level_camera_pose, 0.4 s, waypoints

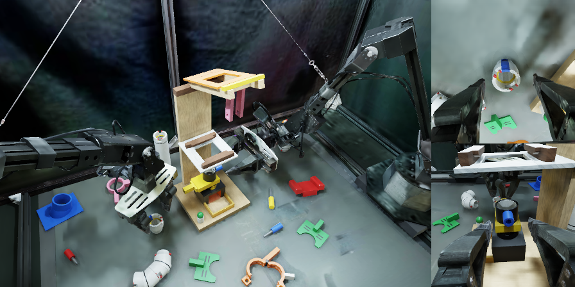R 27 533 508, -84 3 -54, -54 1 84, 44. L -131 589 390, 0 100 1, 52 -1 86, 61. Camera 633, 1 67 74, 100 -1 0
R507633377416503446446501584044 L467647348500600501552499586061

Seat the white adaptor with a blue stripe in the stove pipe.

R507633377416503446446501584045 L466650347500600500551500586061
